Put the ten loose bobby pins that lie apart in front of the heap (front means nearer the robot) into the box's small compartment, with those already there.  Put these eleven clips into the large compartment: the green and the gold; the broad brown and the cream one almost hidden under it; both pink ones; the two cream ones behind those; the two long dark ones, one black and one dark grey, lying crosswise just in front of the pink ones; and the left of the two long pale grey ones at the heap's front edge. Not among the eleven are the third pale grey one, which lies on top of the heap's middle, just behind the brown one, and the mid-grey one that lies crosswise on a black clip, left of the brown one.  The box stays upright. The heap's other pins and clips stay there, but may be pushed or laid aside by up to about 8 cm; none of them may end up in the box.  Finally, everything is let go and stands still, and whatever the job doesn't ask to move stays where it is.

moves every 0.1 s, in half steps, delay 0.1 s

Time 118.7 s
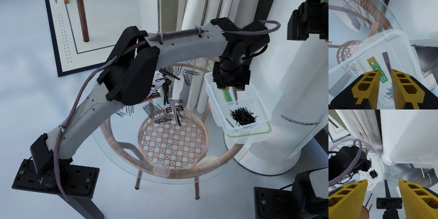C557 R577600362507589545599497490060 L553665379526595516594478474020

L498378501515504477500
L492334499520510473500
L496354501518508477500
L469388498513512491500
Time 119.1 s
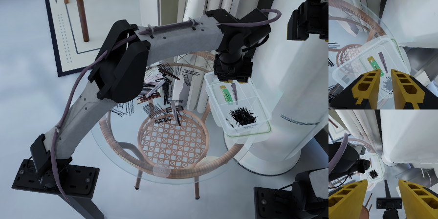C557 R577600362507589545599497490060 L553652379535591521591471471020

L440428499506516505500
L423442499505518514500
L411448508502520516500
L405456510500522517500
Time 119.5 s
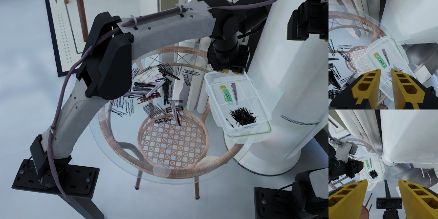C557 R577600362507589545599497490060 L546644379532593520590477463020

L413468506500522517500
L414478501497522517500
L410484499496524518500
L410484499495524516500
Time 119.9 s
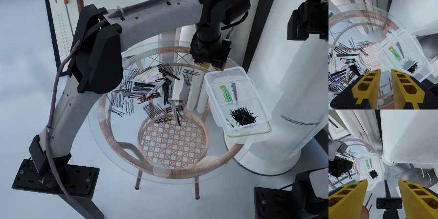C557 R577600362507589545599497490060 L532643380521597514588488455020

L410482502497524512500
L408482500500524510500
L404482498499526508500
L404488498500526507500
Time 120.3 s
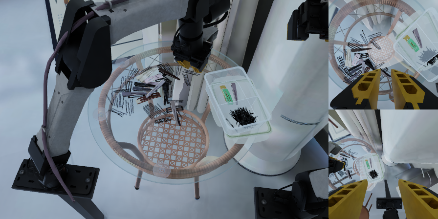C557 R577600362507589545599497490060 L518645381511599509584495446020

L404494498500526507500
L407500498500526507500
L420514499499530508500
L433524500500530507500
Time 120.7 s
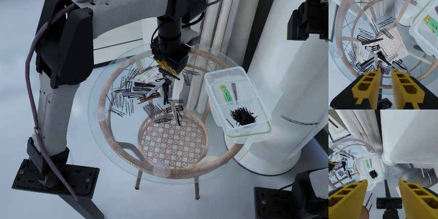C557 R577600362507589545599497490060 L503648381505600504577499436020

L447526499500526507500
L464524494499518506500
L476518498500510503500
L482520499
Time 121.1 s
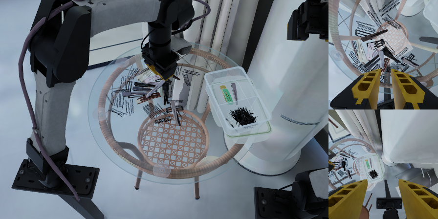C557 R577600362507589545599497490060 L497654381502600501569500427020

L480522497500502503500
L481522494
L482520496496500505500
L482522496496498505500
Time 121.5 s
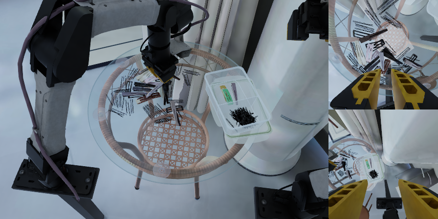C557 R577600362507589545599497490060 L497656381502600501567500426020

L482526496496498505500
L482530496495498506500
L481528494495498506500
L482524496496498505500
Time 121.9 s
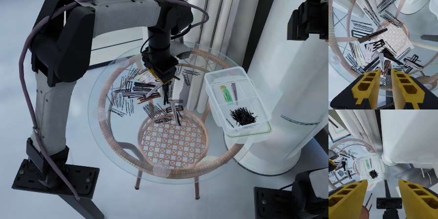C557 R577600362507589545599497490060 L497658381501600500567500425020

L482518496
L482516496
L482514496498498504500
L484514495
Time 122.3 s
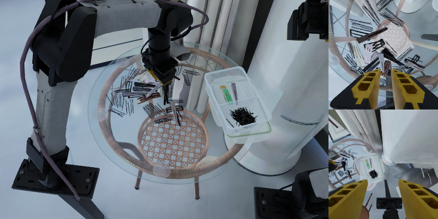C557 R577600362507589545599497490060 L497659381501600500566500425020

L482514496
L482512496498496504500
L484512495498496504500
L485512496
L483512497
L483512497
L485512496
L485512496
L483512497
L483512497
L485512496
L484512495
L485512496
L483512497
L483512497
L483512497
L485512496
L484512495
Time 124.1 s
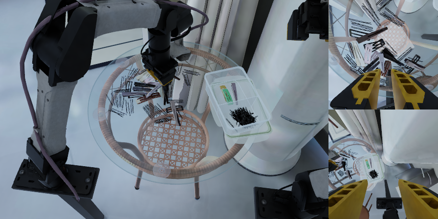C557 R577600362507589545599497490060 L496659381501600500566500425020

L485510496
L488508497
L489506498
L489506498
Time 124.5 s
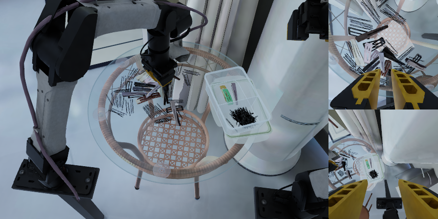C557 R577600362507589545599497490060 L496660381500600499566499425020

L487518502500494503500
L482530506500490503500
L481530504498490504500
L480534500496490505500
L485532496498492504500
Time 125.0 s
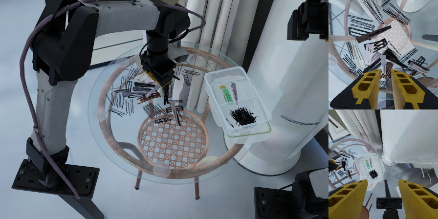C557 R577600362507589545599497490060 L495662382500600500568500426020

L486532495498492504500
L485528496498492504500
L486528495498492504500
L486528495498492504500
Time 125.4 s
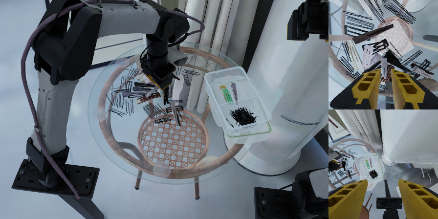C557 R577600362507589545599497490060 L495666382500600500569500427020

L486528495498494504500
L486526495498494504500
L486520495498494504500
L486514495498494504500
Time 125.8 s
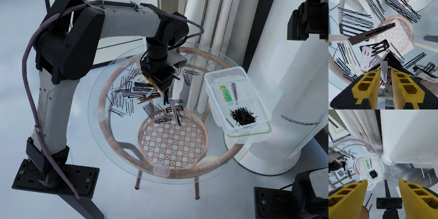C557 R577600362507589545599497490060 L495669382500600500569500428020

L488512497498494504500
L488512497500494503500
L488510497500494503500
L486510495498494504500
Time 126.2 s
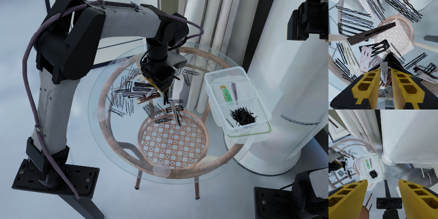C557 R577600362507589545599497490060 L495669382500600500569500428020

L486508495498494504500
L488508497498494504500
L488508497500494503500
L488508497500494503500
L488508497498494504500
L488508497498496504500
L488506497
L488506497
L489506498
L489506498
L489506498
L489506498
L489506498
L490506497
L492506496
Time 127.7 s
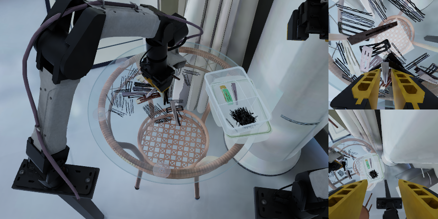C557 R577600362507589545599497490060 L494669383500600500570500428020

L494506495
L495504496
L495504496
L495504496
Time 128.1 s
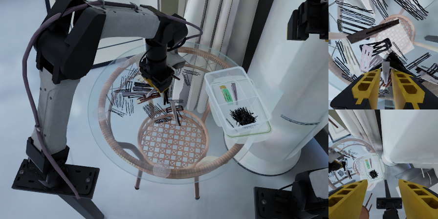C557 R577600362507589545599497490060 L494670382499600499570500429020

L496502498
L495504496500498500495
L498502497500498500495
L498502497500498500494
L500498500500498500494
L500498500500498500495
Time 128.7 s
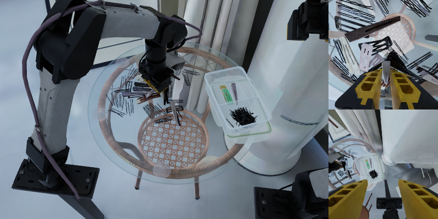C557 R577600362507589545599497490060 L493670382499600499570500429012

L500498500500498500495
L500498500502498499495
L501498502502498499495
L500498500500500500495
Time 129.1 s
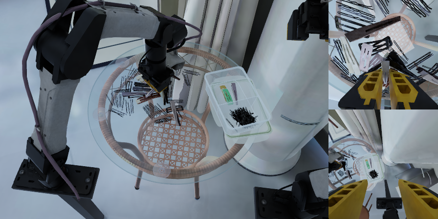C557 R577600362507589545599497490060 L493670382499600499571500429009

L501476502500500500507
L502454503
L515430511
L531412522510500493500
